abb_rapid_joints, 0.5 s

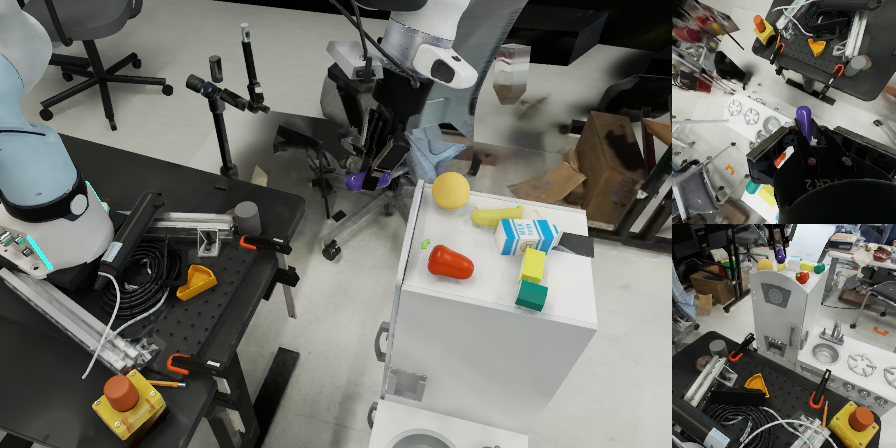R joints 16 16 7 -109 -18 104 1, 513 132 245, -20 -37 -91, -52 83 -23, 23. Camera 665 -429 744, -24 66 -72, 94 34 0
MoveAbsJ [15.7,15.5,6.6,-109.3,-17.9,104.5,0.6], vmax, fine, tool0;
g_MoveTo 22.9;

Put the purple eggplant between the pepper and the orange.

MoveAbsJ [15.8,33.1,5.8,-83.1,-12.3,92.6,5.8], vmax, fine, tool0;
g_MoveTo 0.1;
